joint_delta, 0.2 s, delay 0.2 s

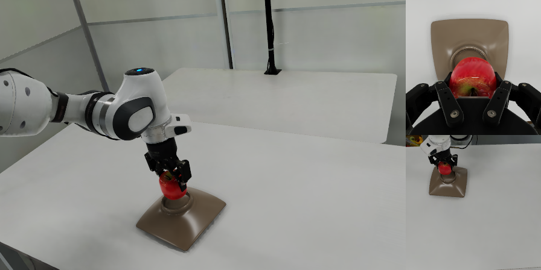R joints -11 -2 11 -125 0 125 0, 533 -3 129, 0 -1 -100, 0 -100 1, 70. Camera 49 -609 744, 62 58 -52, 59 -79 -18

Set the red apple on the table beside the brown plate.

R480579477630491446462460
